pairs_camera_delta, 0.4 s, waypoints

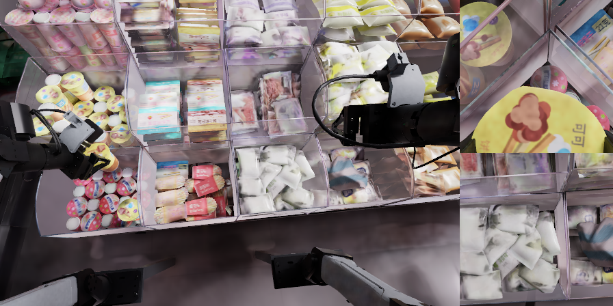R 258 -53 415, -8 -10 99, 100 -4 8, 98. L -358 5 562, 23 -3 97, 80 57 -18, 66. Camera 705, 4 -40 -92

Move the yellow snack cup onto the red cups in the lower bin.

R: position x=+0 y=+0 z=+0 rotation rx=+0.1 ry=+0.0 rz=+0.0 | L: position x=+29 y=+67 z=+100 rotation rx=-2.8 ry=+7.6 rz=+12.5 grip=-14
